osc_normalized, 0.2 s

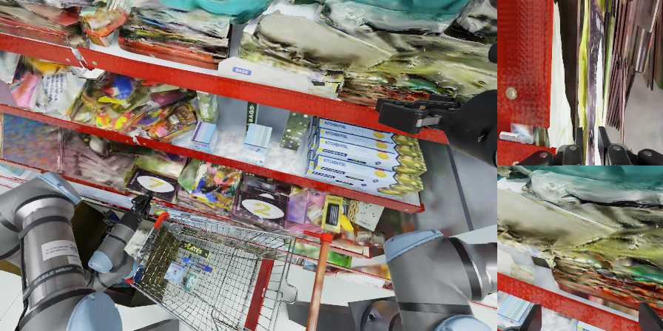R 372 -307 412, 84 0 -54, 2 -100 2, 88. L 547 327 -259, 90 -39 -19, 20 -2 98, 17. Camera 130 -12 655, 50 -10 -86, -11 -99 5

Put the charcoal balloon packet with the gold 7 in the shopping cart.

[0.000, 0.000, 0.000, 0.000, 0.000, 0.000, -1.00, -0.007, -0.004, 0.001, 0.003, 0.008, 0.000, 1.00]
